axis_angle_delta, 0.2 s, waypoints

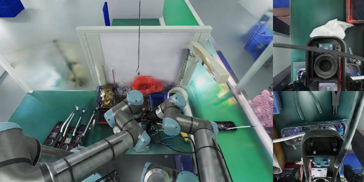R 319 -24 167, 0 53 -85, -100 0 0, 88. L 320 20 148, 0 0 -100, 100 0 0, 73. Camera -64 24 980, 63 -1 -78, -2 -100 0

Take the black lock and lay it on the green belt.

right position: -0.1 1.1 -1.5; rotation: 1.00 0.00 0.04 0.4; gripper: 5.0
left position: 0.0 0.0 0.0; rotation: 0.54 -0.76 -0.36 0.1; gripper: 5.0
